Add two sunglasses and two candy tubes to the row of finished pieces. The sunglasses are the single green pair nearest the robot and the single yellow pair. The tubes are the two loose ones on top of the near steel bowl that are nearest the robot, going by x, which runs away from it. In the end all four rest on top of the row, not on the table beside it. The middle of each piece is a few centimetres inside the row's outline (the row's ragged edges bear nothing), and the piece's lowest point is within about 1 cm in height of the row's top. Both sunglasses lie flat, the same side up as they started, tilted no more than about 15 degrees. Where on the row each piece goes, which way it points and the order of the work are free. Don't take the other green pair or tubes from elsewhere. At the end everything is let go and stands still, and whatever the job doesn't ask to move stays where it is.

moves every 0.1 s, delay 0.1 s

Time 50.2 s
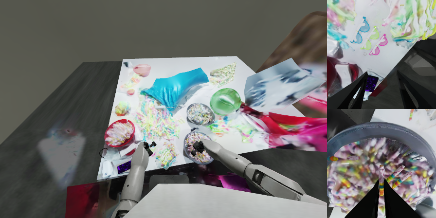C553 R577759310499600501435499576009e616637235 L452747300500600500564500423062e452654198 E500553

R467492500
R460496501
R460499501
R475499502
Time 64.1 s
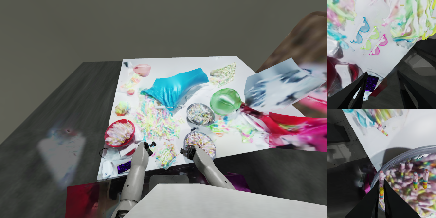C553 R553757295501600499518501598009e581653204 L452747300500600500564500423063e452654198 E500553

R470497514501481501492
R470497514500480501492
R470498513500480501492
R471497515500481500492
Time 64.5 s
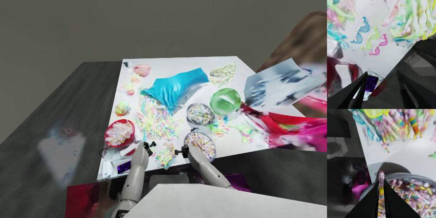C553 R542758299500600500493500600009e580653211 L452747300500600500564500423063e452654198 E500553

R470497515500481500492
R468497514500481501491
R466496514500481501492
R466496513500481501492
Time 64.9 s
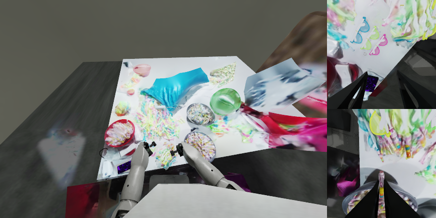C553 R530758304501600500462500593009e577653221 L452747300500600500564500423063e452654198 E500553

R467499514500480501492
R467502514500480501492
R476513511500487500492
R484519508500493500492
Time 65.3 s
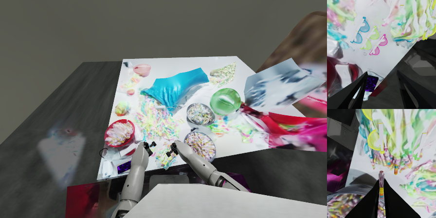C553 R518761308501600500440500580009e572652229 L452747300500600500564500423063e452654198 E500553

R490520503499495500492
R491513501499496501492
R495511501
R497511500
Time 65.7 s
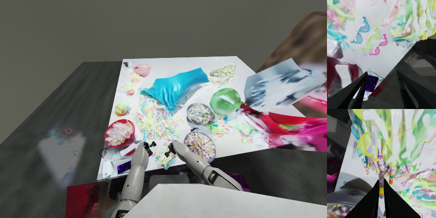C553 R516768308501600500436500577009e566652234 L452747300500600500564500423063e452654198 E500553

R498509501
R495506501
R494504501
R495504501
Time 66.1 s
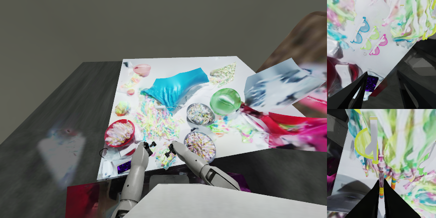C553 R517772309501600500437501577009e563652236 L452747300500600500564500423063e452654198 E500553

R496505500
R497506500
R496504500
R496500501
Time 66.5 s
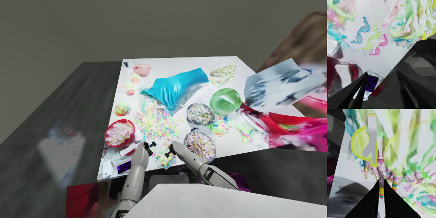C553 R517775308501600500437501577009e561651237 L452747300500600500564500423063e452654198 E500553

R495498501
R496498500
R496498501
R496498500
R496499500
R498499500
R498499500
hold
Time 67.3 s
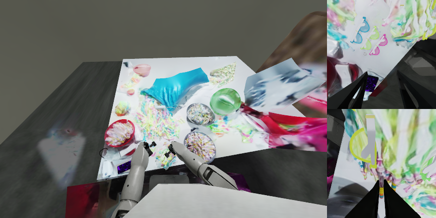C553 R516775309501600500436501577009e561651237 L452747300500600500564500423063e452654198 E500553

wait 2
R500500500500500500514
R500500500500500500511
R500500500500500500508
hold
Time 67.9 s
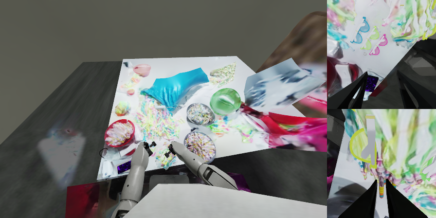C553 R516775309501600500436501577019e561651237 L452747300500600500564500423063e452654198 E500553

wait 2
R500488500
R501476500
R503464502
R512461498
